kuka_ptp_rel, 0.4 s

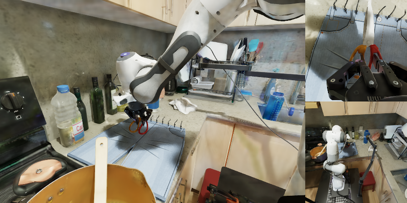R joints -26 13 16 -122 -36 137 -88, 578 -162 84, 8 -35 -93, -97 -23 1, 26. Camera 201 372 432, 47 -81 -34, -86 -51 1

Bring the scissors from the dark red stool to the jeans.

PTP_REL {A1 -1.59, A2 11.53, A3 1.66, A4 15.20, A5 12.02, A6 -5.08, A7 -11.85}
GRIP(0.0)
